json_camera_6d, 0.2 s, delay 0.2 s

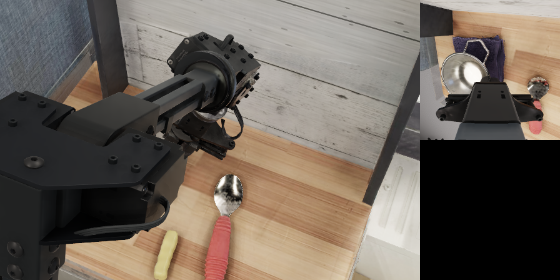R -40 9 672, -41 48 77, 87 46 17, 5. Camera 600, 0 -59 -81
{"arm": {"position": [-0.040, 0.009, 0.672], "rotation": [0.272, -0.746, 0.608, 0.871, 0.460, 0.174], "gripper": 0.005}}

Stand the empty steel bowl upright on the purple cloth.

{"arm": {"position": [-0.039, 0.002, 0.676], "rotation": [0.290, -0.759, 0.584, 0.866, 0.467, 0.177], "gripper": 0.000}}
